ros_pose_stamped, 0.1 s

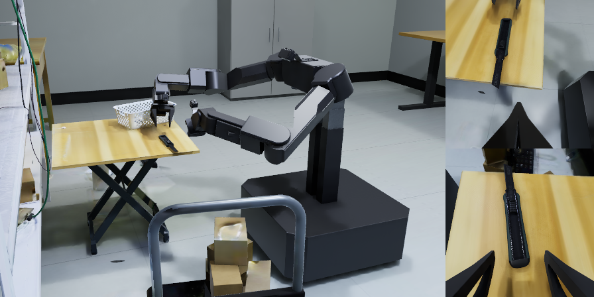R 554 -293 581, 14 70 -70, 99 -9 11, 58. L 490 -30 611, 9 -76 -65, -99 -10 -1, 0. Camera 987 1689 1200, -32 -88 -34, -94 34 0
right_pose: {position: {x: 0.5543, y: -0.2929, z: 0.5810}, orientation: {x: -0.666, y: -0.639, z: -0.316, w: 0.221}}
right_gripper: {position: 0.0581}
left_pose: {position: {x: 0.4899, y: -0.0300, z: 0.6109}, orientation: {x: 0.672, y: -0.610, z: 0.317, w: 0.277}}
left_gripper: {position: 0.0000}

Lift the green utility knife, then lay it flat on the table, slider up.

right_pose: {position: {x: 0.5564, y: -0.2933, z: 0.5699}, orientation: {x: -0.646, y: -0.668, z: -0.263, w: 0.260}}
right_gripper: {position: 0.0591}
left_pose: {position: {x: 0.4928, y: -0.0312, z: 0.6081}, orientation: {x: 0.677, y: -0.605, z: 0.313, w: 0.279}}
